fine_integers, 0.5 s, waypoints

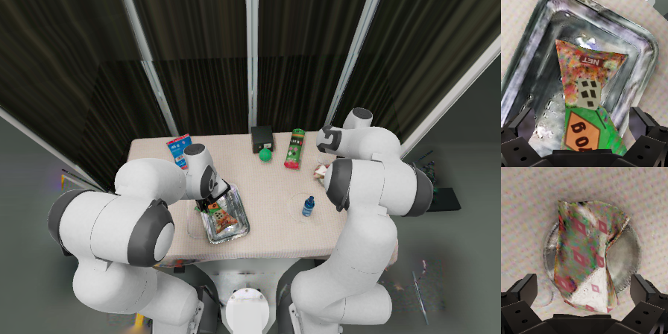R 573 -392 110, 0 -1 -100, -92 39 0, 85. L 368 134 105, -14 -13 -98, -71 71 1, 85. Camera -102 -14 1135, 54 1 -84, 2 -100 0
57346,-39236,10955,17274,-26189,66,8497,36793,13379,10509,11321,-27386,995,8497

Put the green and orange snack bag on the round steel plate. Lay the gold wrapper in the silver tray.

58351,-39597,6467,17297,-26190,41,8497,37254,13385,5874,11152,-26978,1324,7000
